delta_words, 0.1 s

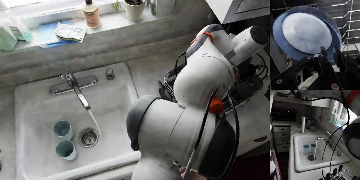R 338 804 559, -12 95 28, -92 0 -40, 20. Camera 993, 0 87 49, 100 0 0

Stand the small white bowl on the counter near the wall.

R left 1 down 12 away 3 tipaway 0 close 1
